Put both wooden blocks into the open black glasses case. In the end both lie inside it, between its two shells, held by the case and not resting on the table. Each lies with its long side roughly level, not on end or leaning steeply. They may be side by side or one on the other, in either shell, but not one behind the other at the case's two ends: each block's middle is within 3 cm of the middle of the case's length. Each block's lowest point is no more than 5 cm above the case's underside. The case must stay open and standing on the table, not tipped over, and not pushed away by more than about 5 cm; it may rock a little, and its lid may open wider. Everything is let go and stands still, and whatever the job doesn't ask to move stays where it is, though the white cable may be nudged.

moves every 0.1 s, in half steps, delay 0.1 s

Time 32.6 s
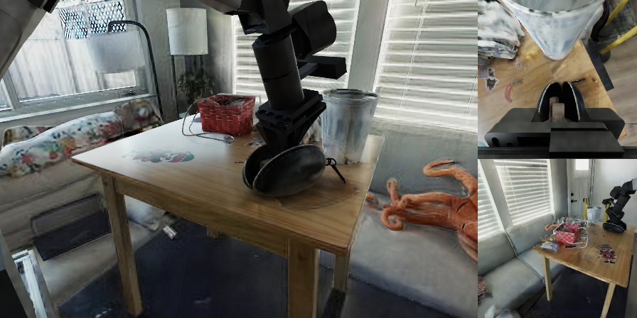C523 R519549364532592524558501419034

hold
hold
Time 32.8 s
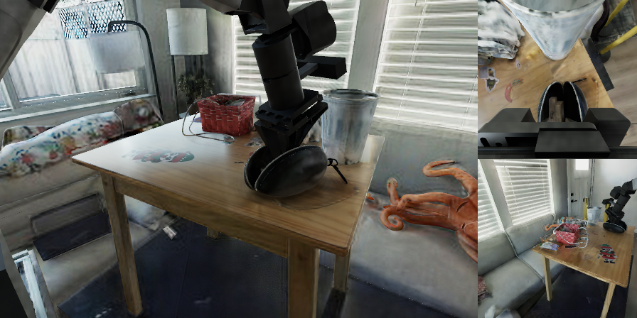C523 R519549364532592524558501419032

hold
hold
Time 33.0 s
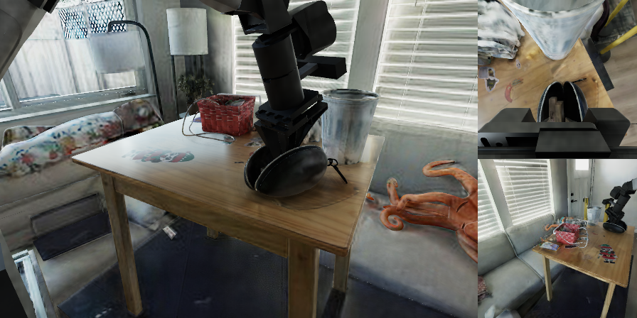C523 R519550364532592524558501419032

R500488500
R502476500
R502454500
R504434502
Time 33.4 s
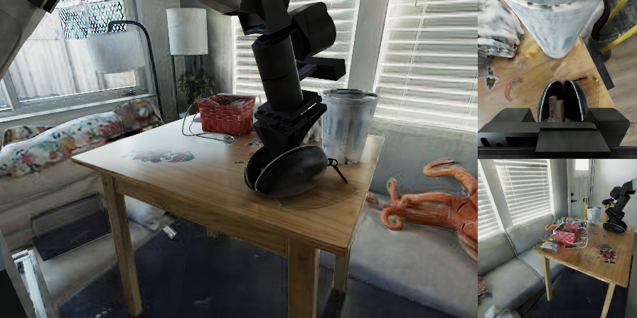C523 R518550363530592523558502419032

R510404505
R510390505502500494500
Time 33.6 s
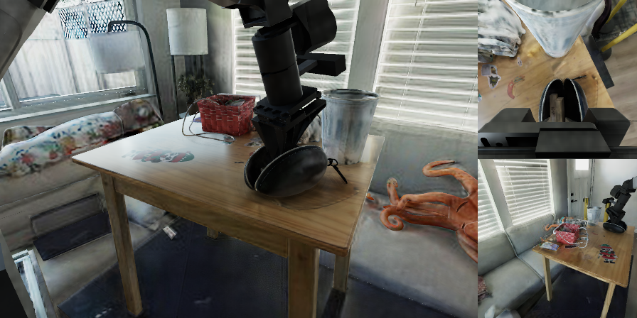C523 R518545364530592523558502419032

R496378498
R483378493
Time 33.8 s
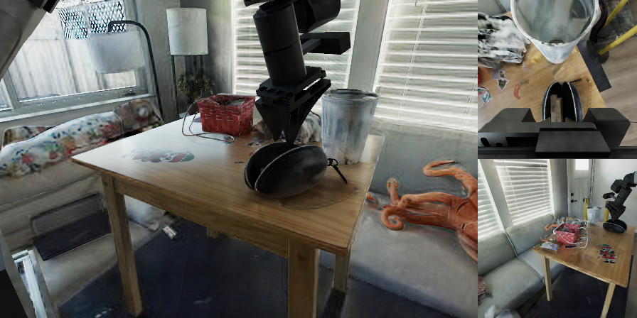C523 R519537364532591524558501419032

R477418490498500504540
R479456490498500506540
